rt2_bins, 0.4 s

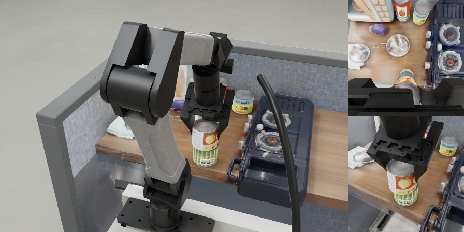R 225 -20 91, 38 2 -92, 6 -100 0, 60. Camera -505 -198 629, 79 28 -55, 33 -94 0

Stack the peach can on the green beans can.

0 129 128 120 129 128 128 85
